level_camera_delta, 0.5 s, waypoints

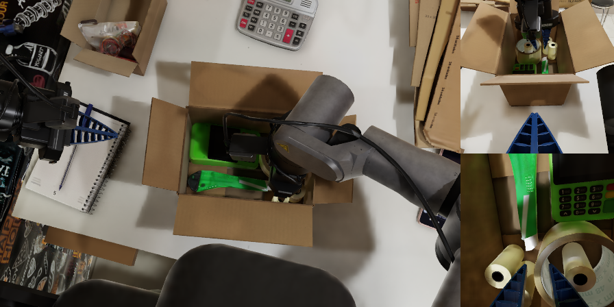R 98 1058 167, -8 99 -13, 15 14 98, 24. L -196 902 209, 84 53 -7, -8 0 -100, 0. Camera 1122, 0 98 19, 100 0 0

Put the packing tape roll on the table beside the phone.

R502509500500499499496 L500500500500500500500
